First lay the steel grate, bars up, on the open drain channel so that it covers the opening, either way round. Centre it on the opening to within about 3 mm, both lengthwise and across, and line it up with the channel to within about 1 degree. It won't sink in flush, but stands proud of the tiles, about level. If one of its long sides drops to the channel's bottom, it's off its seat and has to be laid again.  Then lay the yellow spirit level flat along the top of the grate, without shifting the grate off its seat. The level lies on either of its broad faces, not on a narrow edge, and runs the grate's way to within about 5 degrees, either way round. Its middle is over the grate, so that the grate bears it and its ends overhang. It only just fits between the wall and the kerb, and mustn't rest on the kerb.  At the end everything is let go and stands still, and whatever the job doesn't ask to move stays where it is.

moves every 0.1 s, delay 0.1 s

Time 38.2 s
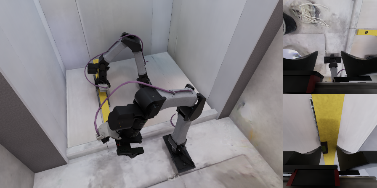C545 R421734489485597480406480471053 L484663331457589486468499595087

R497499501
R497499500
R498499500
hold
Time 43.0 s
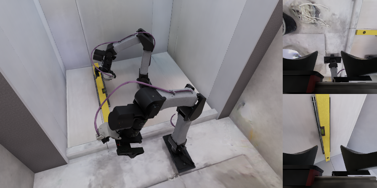C545 R425713494468591474412462472086 L484663331457589486468499595087

R500497501
R500498502
R500498502
R500498502
R499497502
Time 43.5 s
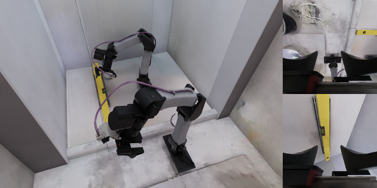C545 R426713494469591473412462471086 L484663331457589486468499595087

R498497501
R498497501
R497497500
R498497500
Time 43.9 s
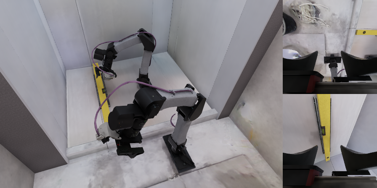C545 R426713494469591473412462471086 L484663331457589486468499595087

R498498500
hold
hold
hold
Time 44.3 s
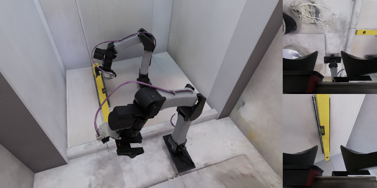C545 R425712494468591473412461471086 L484663331457589486468499595087

hold
hold
hold
hold
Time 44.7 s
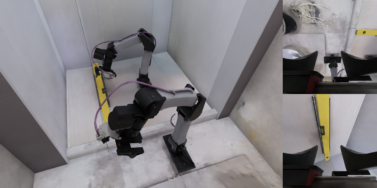C545 R425712494468591473412461471086 L484663331457589486468499595087

hold
hold
hold
hold
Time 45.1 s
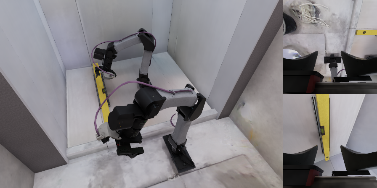C545 R425712494468591473412461471086 L484663331457589486468499595087

hold
hold
hold
hold
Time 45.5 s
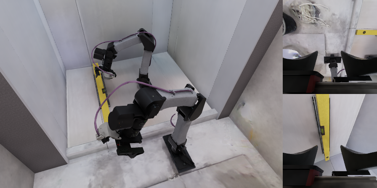C545 R425712494468591473412461471086 L484663331457589486468499595087

done
